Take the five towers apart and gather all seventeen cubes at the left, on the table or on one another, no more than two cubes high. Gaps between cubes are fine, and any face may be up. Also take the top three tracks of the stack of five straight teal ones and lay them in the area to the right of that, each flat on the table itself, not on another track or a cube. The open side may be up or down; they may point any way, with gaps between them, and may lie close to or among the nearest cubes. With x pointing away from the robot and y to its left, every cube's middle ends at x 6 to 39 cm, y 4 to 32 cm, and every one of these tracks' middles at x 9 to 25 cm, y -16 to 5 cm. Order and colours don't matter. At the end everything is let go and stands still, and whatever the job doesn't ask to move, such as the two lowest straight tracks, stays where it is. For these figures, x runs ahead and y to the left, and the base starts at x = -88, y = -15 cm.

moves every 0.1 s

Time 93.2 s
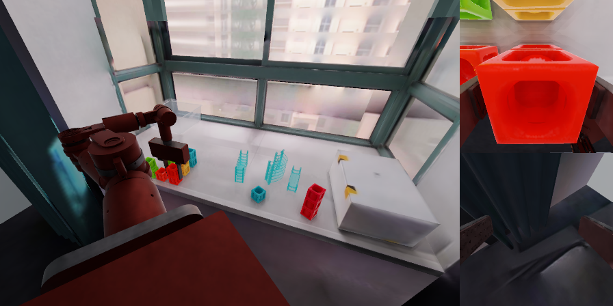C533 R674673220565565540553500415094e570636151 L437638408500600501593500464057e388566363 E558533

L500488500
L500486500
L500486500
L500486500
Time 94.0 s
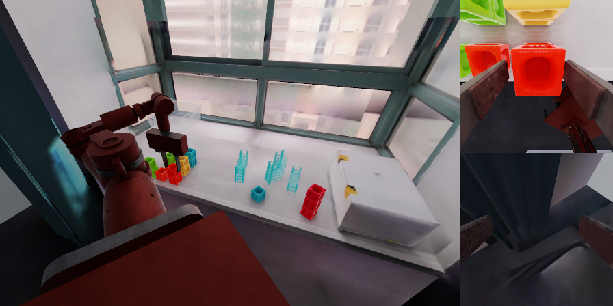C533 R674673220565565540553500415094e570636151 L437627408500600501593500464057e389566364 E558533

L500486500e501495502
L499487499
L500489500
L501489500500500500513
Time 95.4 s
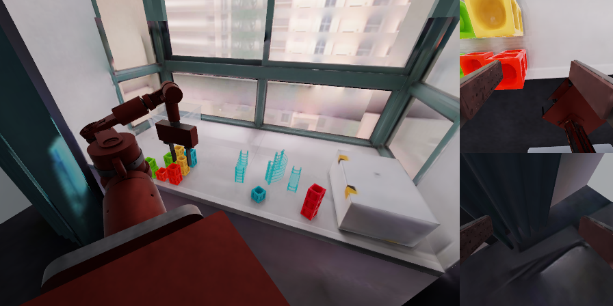C533 R674673220565565540553500415094e570636151 L453618407501600500591499458070e399566375 E558533

L579493484500513500500e552496539
L577490478500513500500e556494536
L568489476501512500500e554493529
L550494476501510501500e545494520
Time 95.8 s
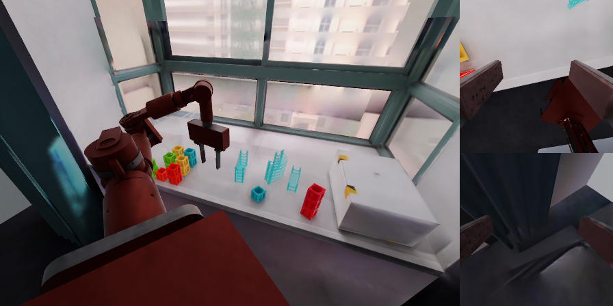C533 R674673220565565540552500415094e570636151 L483615398502600500582499443070e420563388 E558533

L530495484501506501500e528495511
L511498494e511498504
L502500499
hold
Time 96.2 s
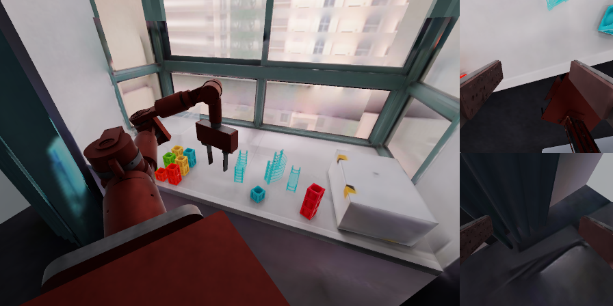C533 R674673220565565540553500415094e570636151 L488614395501600501580500440070e428562391 E558533

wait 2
L510503500500502500500e507499502
L534510497499505500500e528498508
L561521492499509500500e552498511
L577531484500512500500e568500510
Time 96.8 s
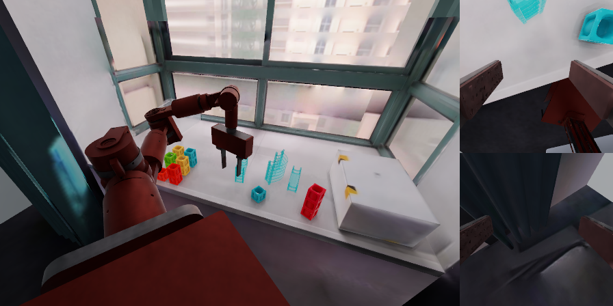C533 R674673220565565540553500415094e570636151 L506620392501600500574499433070e441562393 E558533

L579535477500513500500e571503504
L566532474500512500500e563505498
L542522481501508500500e540504496
L516509492500503500500e516502498
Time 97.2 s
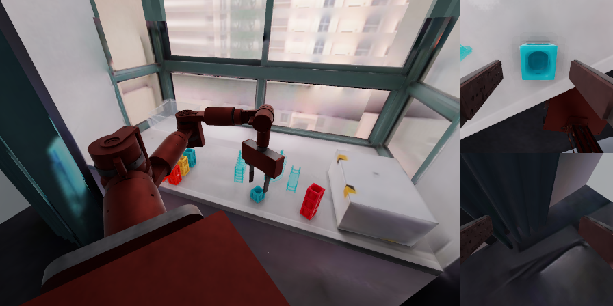C533 R674673220565565540553500415094e570636151 L529631384501600500564499423070e462563393 E558533

L503502498
hold
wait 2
L500506501
L500512500
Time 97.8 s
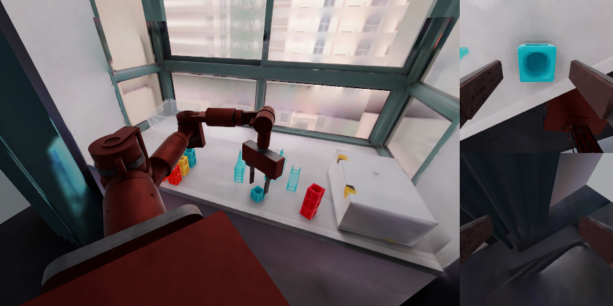C533 R674673220565565540553500415094e570636151 L529632383501600500564499423070e463564393 E558533

L500513500
L500512500
L500511500
L499510500
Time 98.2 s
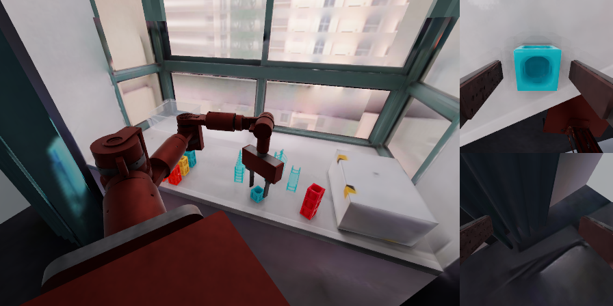C533 R674673220565565540553500415094e570636151 L529637384501600500564499423070e463566393 E558533

L500509500
L500506500
L500505500501500500489
L500506500501500500489
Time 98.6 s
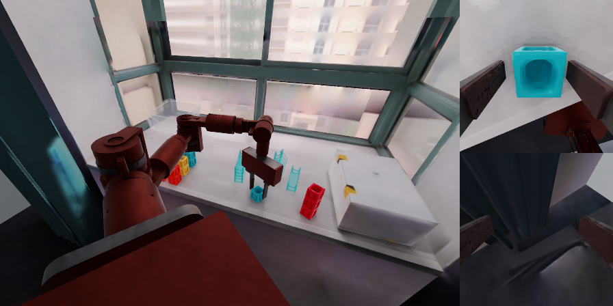C533 R674673220565565540553500415094e570636151 L529640384501600500564500423062e462567393 E558533

L500504500500500500471
L500501500500500500474
L500500500500500500488
L500501500500500500491
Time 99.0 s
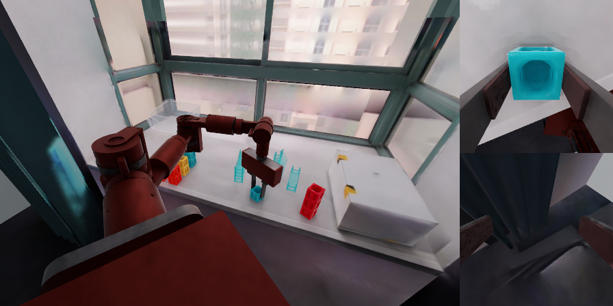C533 R674673220565565540553500415094e570636151 L529640384501600501564500423044e462567393 E558533

L500500500500500500491
L500500500500500500491
L500494500
L500488500
L500486500
L500486500
L500491500
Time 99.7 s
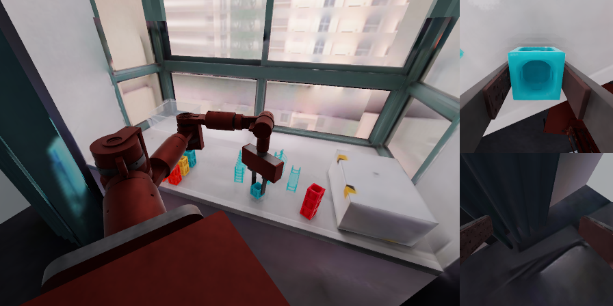C533 R674673220565565540553500415094e570636151 L529635384501600501564500423044e462565393 E558533

L500497500
hold
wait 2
L492499500499498500490e493502501
L471498500498495500490e472506502
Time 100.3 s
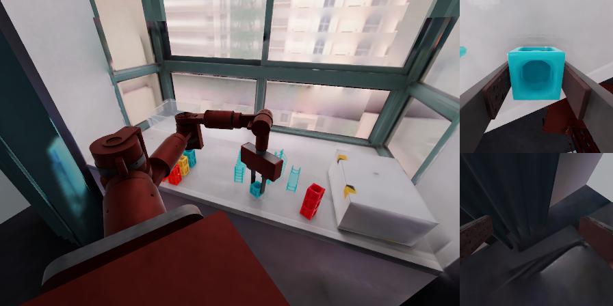C533 R674673220565565540553500415094e570636151 L526634384502600500566499425044e459565393 E558533

L449496500498491500490e451510502
L437494501500489500490e440510498
L440493502501490501490e443506494
L458495501501493501490e462503494
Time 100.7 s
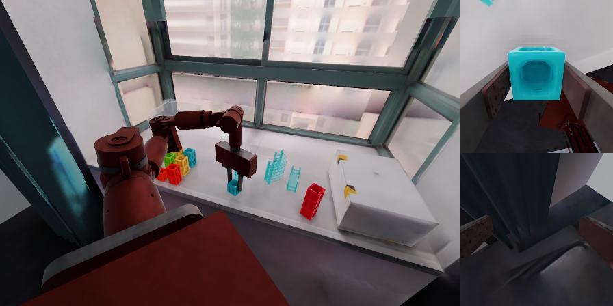C533 R674673220565565540553500415094e570636151 L503631384501600500576499435044e439568393 E558533

L483498500501497500490e484501497
L497500500
hold
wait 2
L494500510500498500490e493498499
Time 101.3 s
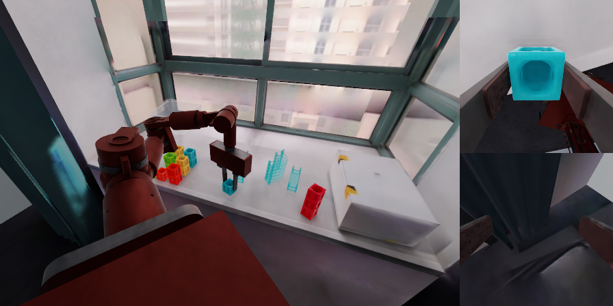C533 R674673220565565540553500415094e570636151 L500631385501600500577500436044e433568391 E558533

L476501534501492501490e475493495
L452502557501486501490e455490488
L430504568500482500490e442490480
L418506563500481500490e442494474
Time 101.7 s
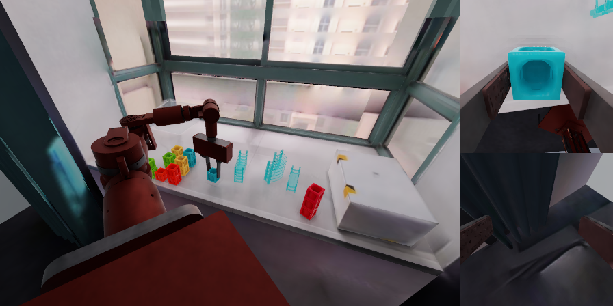C533 R674673220565565540553500415094e570636151 L477633408500600501588501452044e417565386 E558533

L422508547500483499490e452498474
L447507526500489499490e469501481
L478503509500496500490e488501492
L497500502
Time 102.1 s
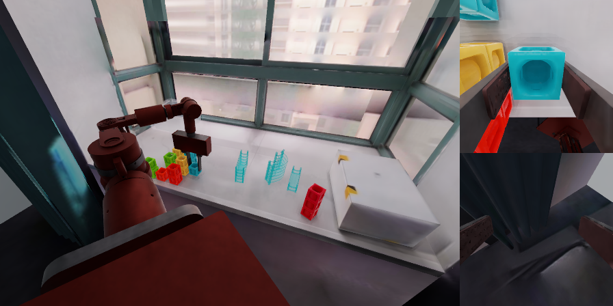C533 R674673220565565540553500415094e570636151 L459635418500600501593501464044e405565380 E558533

hold
hold
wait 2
L500506500
L500512500
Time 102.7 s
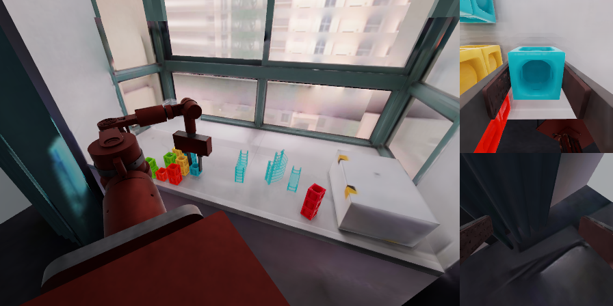C533 R674673220565565540553500415094e570636151 L460636418500600501593500464044e405565380 E558533

L499511500
L499508499
L500507500
L500504500500499500514
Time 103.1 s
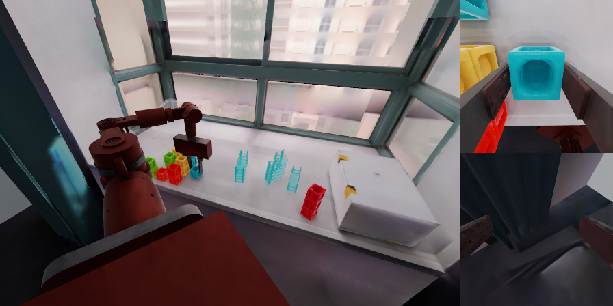C533 R674673220565565540553500415094e570636151 L460640418500600500593500464047e405565379 E558533

L500501500500499500513
L500500500500500500506
hold
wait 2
L500494500
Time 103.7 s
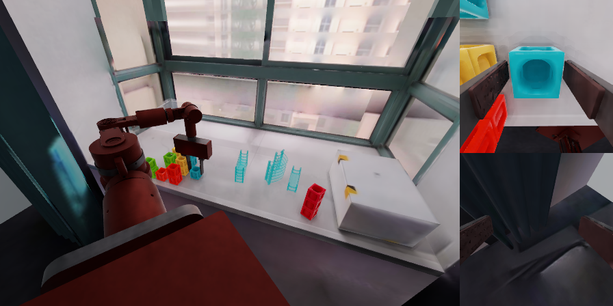C533 R674673220565565540553500415094e570636151 L460640418500600500593500464057e405565379 E558533

L500488500
L500486500
L500486500
L500490500
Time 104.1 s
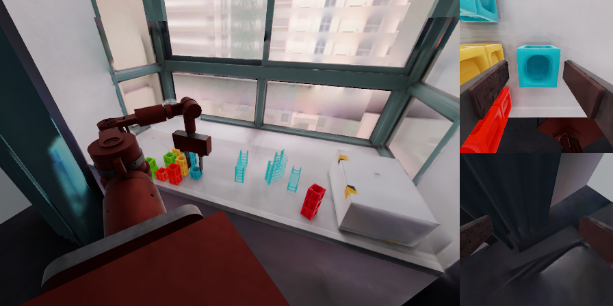C533 R674673220565565540553500415094e570636151 L459634418500600501593500464057e405565380 E558533

L501489500500500499513
L501487500500500500513
L500486500500500500505
L500486500
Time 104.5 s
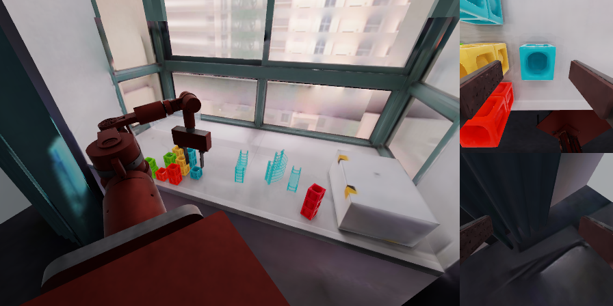C533 R674673220565565540553500415094e570636151 L459629418500600501593500464069e406565380 E558533

L500486500
L501486500
L501490501
L500497500
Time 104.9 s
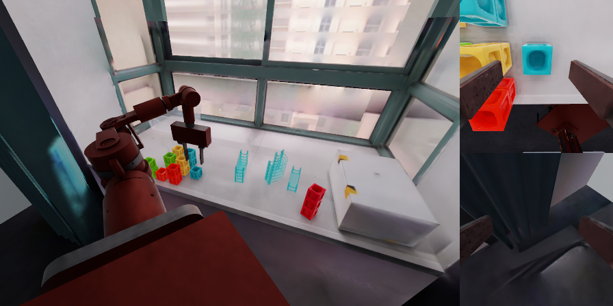C533 R674673220565565540553500415094e570636151 L460624418500600501593500464069e407565381 E558533

hold
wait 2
L503499501e503500502
L512498503500501500500e510499506
L525495506500503499500e519497512
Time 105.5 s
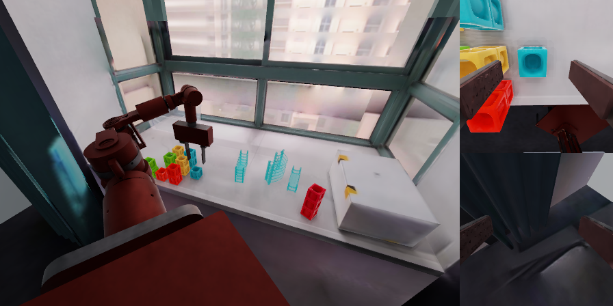C533 R674673220565565540553500415094e570636151 L463624419501600501593500463069e410565383 E558533

L537493507500505499500e529496517
L548491507500506499500e538494519
L558490504500506499500e547493520
L566488501500507499500e555492519
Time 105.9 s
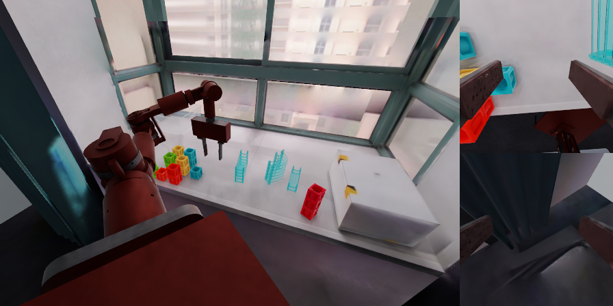C533 R674673220565565540553500415094e570636151 L484620421502600501590498456069e427562390 E558533

L574487495500508499500e562490516
L580486488500509499500e568488511
L583484481500509500500e573487505
L584484472500510500500e575487498
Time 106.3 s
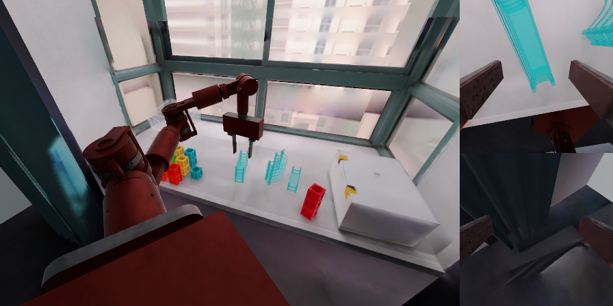C533 R674673220565565540553500415094e570636151 L518613415503600500583497445069e456557393 E558533

L583485464500510500500e574487490
L579486457500509500500e572488483
L574486450501509500500e568488476
L567488445501509501500e564489471
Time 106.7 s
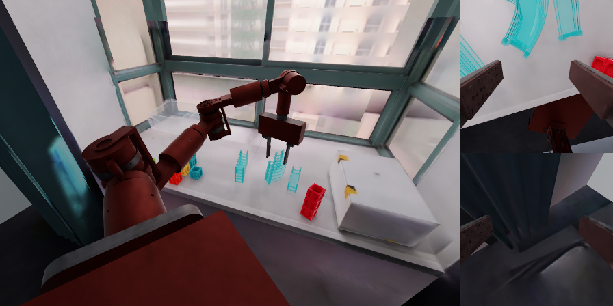C533 R674673220565565540553500415094e570636151 L550608396503600500575498434069e485552386 E558533

L558490444500509501500e558490467
L550492444500508501500e550492466
L542494447500507501500e542493466
L533495452500506501500e534494469
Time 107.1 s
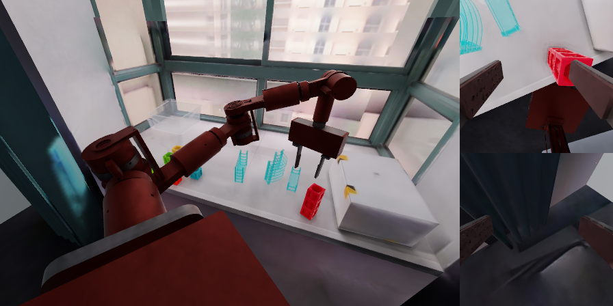C533 R674673220565565540553500415094e570636151 L570604374501600500568499426069e505548372 E558533

L525496461501505501500e526496473
L517498471501504500500e518498480
L509499482e509499489
L503500494e504499495
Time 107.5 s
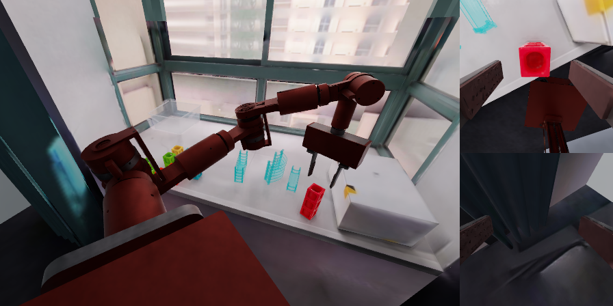C533 R674673220565565540553500415094e570636151 L576604363501600500565499424069e512547365 E558533

hold
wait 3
L500506500
L500512500
L499515500
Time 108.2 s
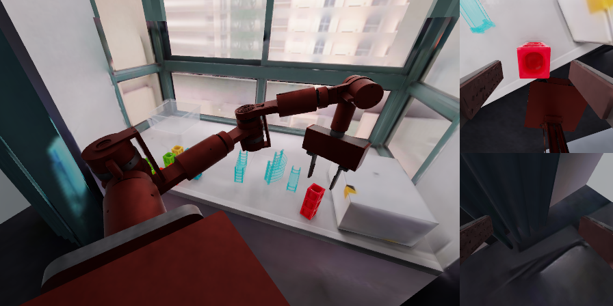C533 R674673220565565540553500415094e570636151 L576606363501600500564499424069e512549365 E558533

L499515501
L499514501500499501500
L499514501
L499511500
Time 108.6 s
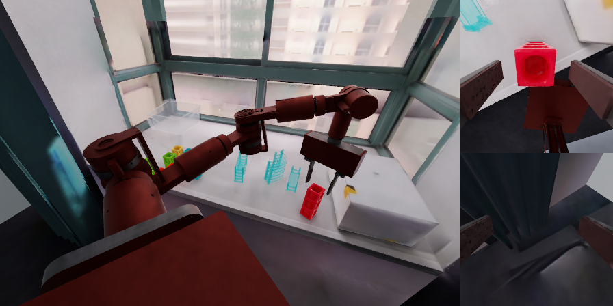C533 R674673220565565540553500415094e570636151 L576612363500600500565500424069e511552366 E558533

L500511500
L500513500
L499514501
L499514501
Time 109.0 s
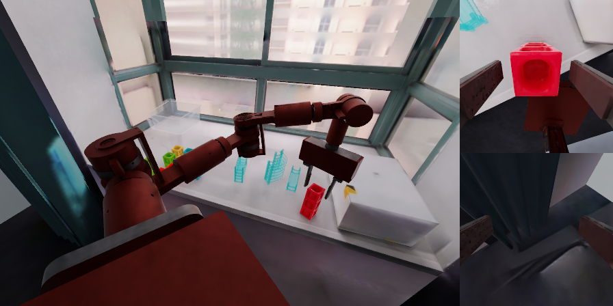C533 R674673220565565540553500415094e570636151 L575617363500600500565500424069e511555367 E558533

L499515500
L499515500
L499510501
L500509501
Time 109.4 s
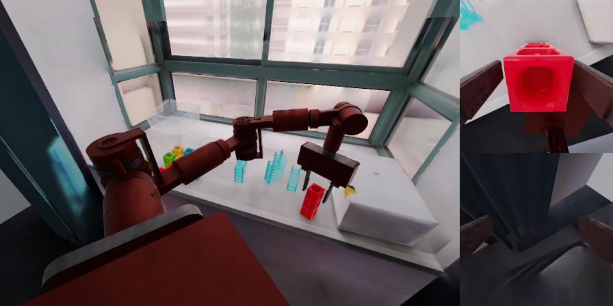C533 R674673220565565540553500415094e570636151 L575622364500600500565500424069e510558368 E558533

L500510500
L499511500
L500510500
L500508500
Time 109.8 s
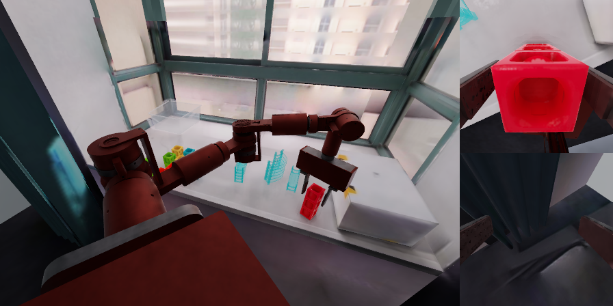C533 R674673220565565540553500415094e570636151 L575626364500600500565500424069e510561369 E558533

L500507500500500500490
L500507500500500500490
L500504500500500500470
L500502500500500500473
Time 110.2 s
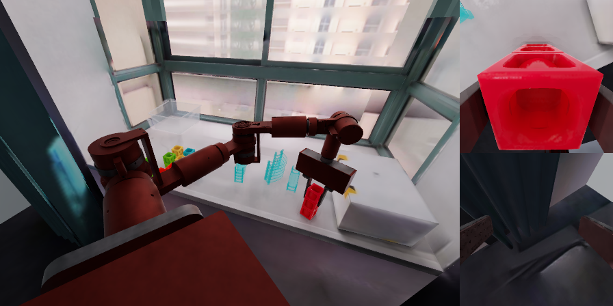C533 R674673220565565540553500415094e570636151 L575628363500600500565500424045e510562369 E558533

L500500500500500500488
L500500500500500500491
L500501500500500500491
L500500500500500500491
L500494500
L500489500
L500486500
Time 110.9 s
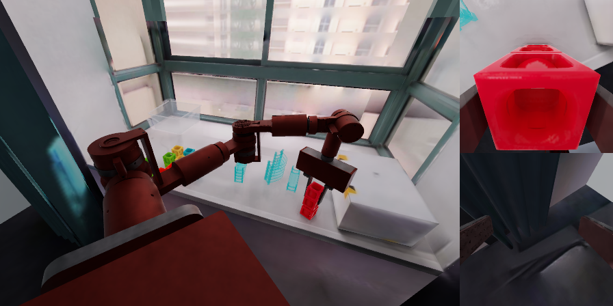C533 R674673220565565540553500415094e570636151 L575626364500600501565500424044e510561369 E558533

L500485500
L500490500
L500496500
hold
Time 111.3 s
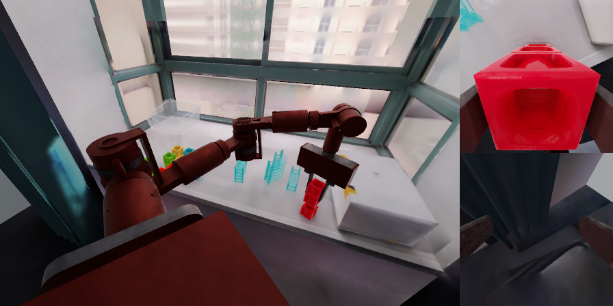C533 R674673220565565540553500415094e570636151 L575623364500600501565500424044e509558369 E558533

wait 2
L495495507500499500490e495497505
L481480525500496500490e483490517
L462462545501493500490e467482529
L443449558501491501490e452476537
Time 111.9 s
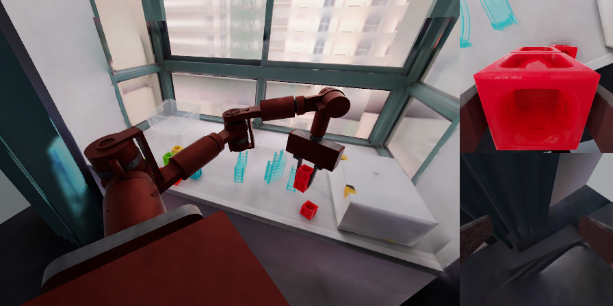C533 R674673220565565540553500415094e570636151 L564612377500600501570501429044e499554377 E558533

L427443561500489500490e439474538
L416443556500489499490e430477535
L413449546500489499490e429483527
L420459534500491499490e436489518
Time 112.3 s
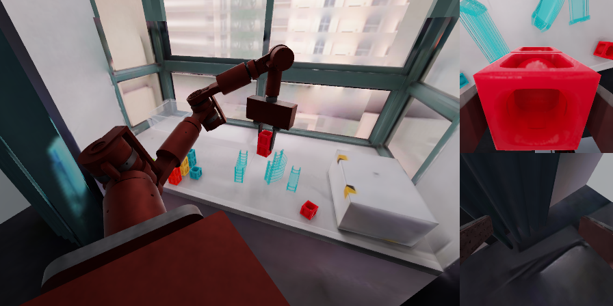C533 R674673220565565540553500415094e570636151 L529590398500600501580501440044e474545390 E558533

L435472522499493499490e448495511
L460485511499496499490e468499505
L485495504e487500502
L498499501
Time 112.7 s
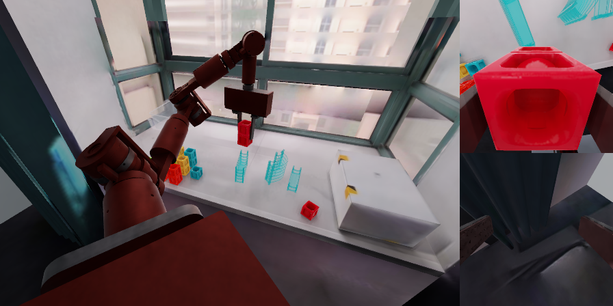C533 R674673220565565540553500415094e570636151 L515584403500600500583500445044e461545393 E558533

hold
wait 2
L497507505500499500490e494504501
L488527519498496499490e480516504
L473552535496493497490e462529505
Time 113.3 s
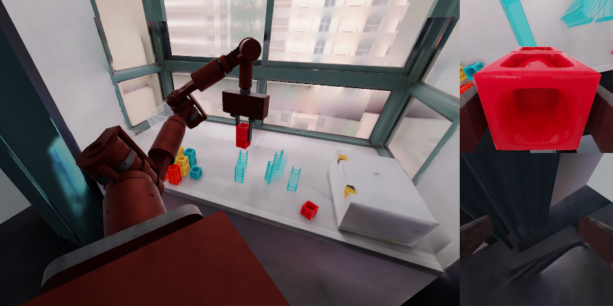C533 R674673220565565540552500415094e570636151 L512591408503600498585497447044e455548393 E558533

L454572546496491497490e445537502
L434580551498489499490e436536496
L418578548501489501490e434530489
L412568540503490503490e438521484
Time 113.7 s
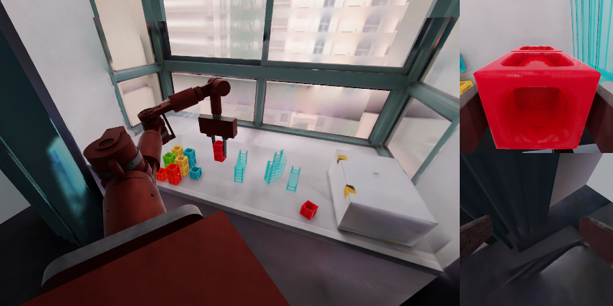C533 R674673220565565540553500415094e570636151 L484623428504600498591495460044e431561391 E558533

L421551528503493504490e451512483
L447530515502496503490e470506488
L478511505e488502495
L496502501
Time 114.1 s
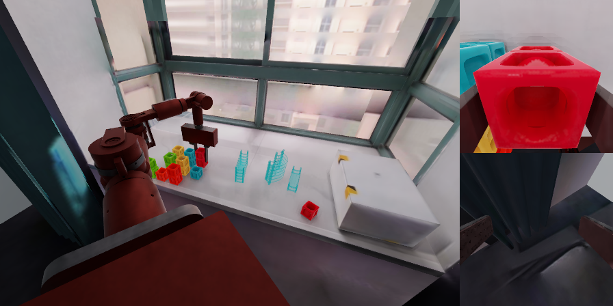C533 R674673220565565540553500415094e570636151 L465634434500600500593500464044e418564387 E558533

hold
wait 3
L500506500
L500512500
L499511500
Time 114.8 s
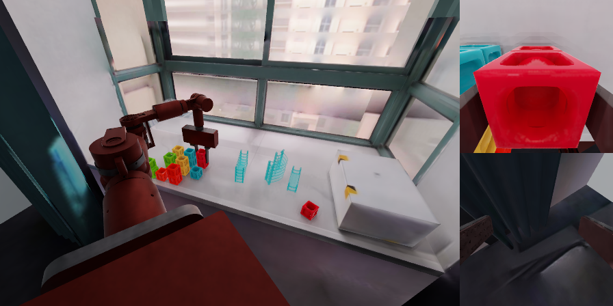C533 R674673220565565540553500415094e570636151 L466636435501600501593500464044e418565387 E558533

L499508500
L500507500
L500504500500500500514
L500501500500500500513
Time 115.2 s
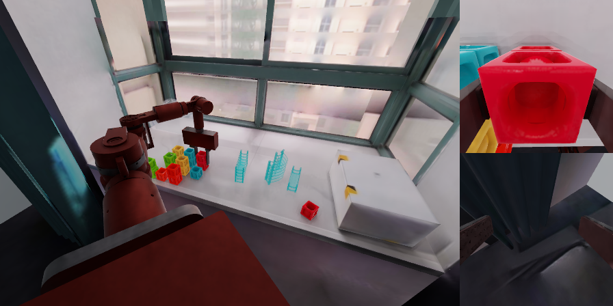C533 R674673220565565540553500415094e570636151 L466639435501600501593500464053e418565387 E558533

L500500500500500500506
hold
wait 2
L500494500
L500488500
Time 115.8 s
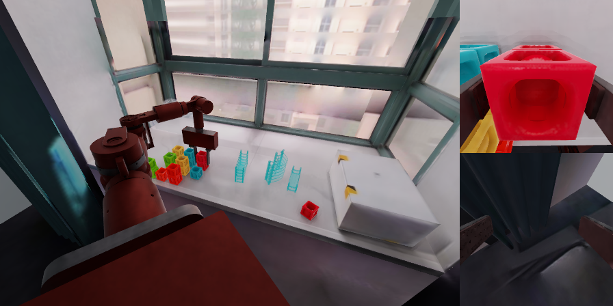C533 R674673220565565540553500415094e570636151 L466638434501600500593500464057e418565387 E558533

L500486500
L500486500
L500486500
L500488500
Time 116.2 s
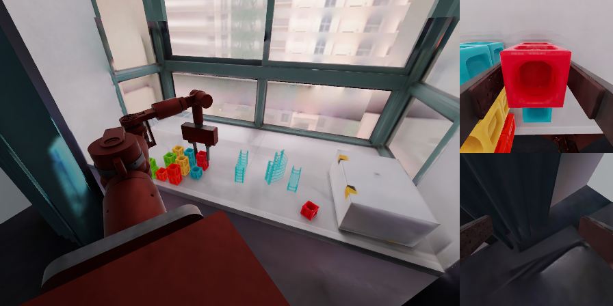C533 R674673220565565540553500415094e570636151 L466632434501600500593499464057e419564387 E558533

L501488501
L501486501
L500486500
L500486500
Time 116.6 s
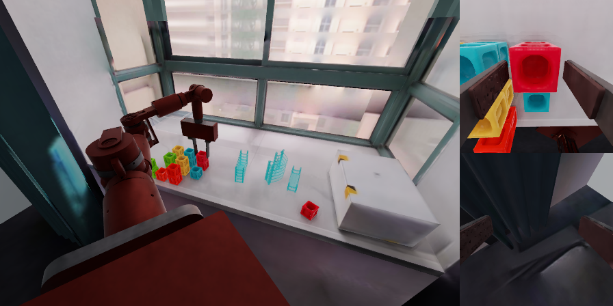C533 R674673220565565540553500415094e570636151 L466626434501600500593499464057e420564388 E558533

L500486500
L501488500
L501488500500500500513
L500486501500500500513
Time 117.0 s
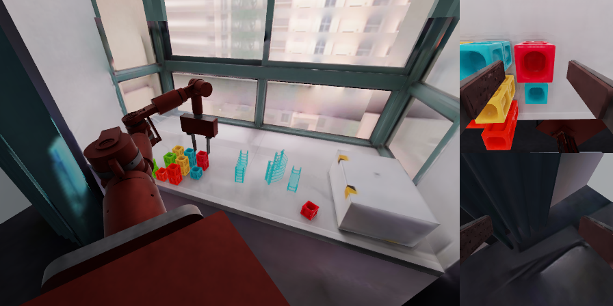C533 R674673220565565540553500415094e570636151 L466621434501600500593499464067e421563388 E558533

L500491501500500500505
L500498500
hold
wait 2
L508499499500503500500e505499502
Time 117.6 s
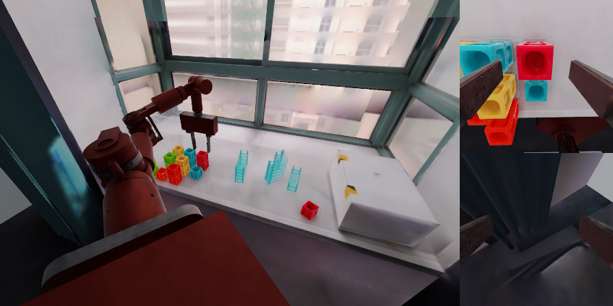C533 R674673220565565540553500415094e570636151 L466619434501600500593499463070e423562389 E558533

L528495497501512500500e517497506
L554491491501524499500e533494511
L576488482500534499500e549491513
L592486471500541499500e562489512
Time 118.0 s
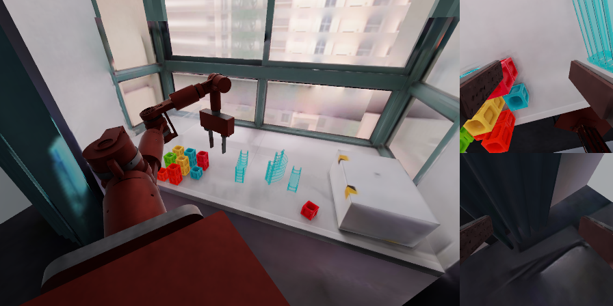C533 R674673220565565540553500415094e570636151 L491615429501600501571500430070e438560393 E558533

L600485459501546499500e570488507
L600485446501549500500e575487500
L594486435501550500500e576487493
L584488429500548501500e572488486
